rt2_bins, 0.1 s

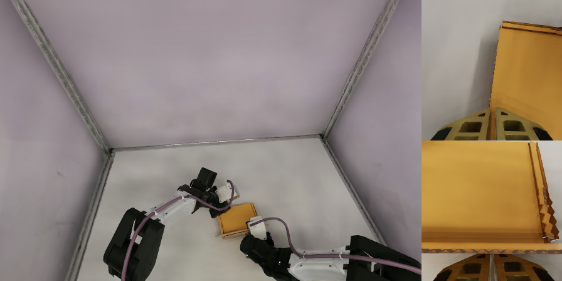R 253 -84 32, 74 11 -66, 16 -99 2, 0. L 356 -4 73, 15 -62 -77, -96 -27 3, 0. Camera -41 63 884, 68 -2 -73, -7 -100 -3

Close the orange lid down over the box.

0 128 128 128 128 128 128 255 128 128 127 128 128 128 255
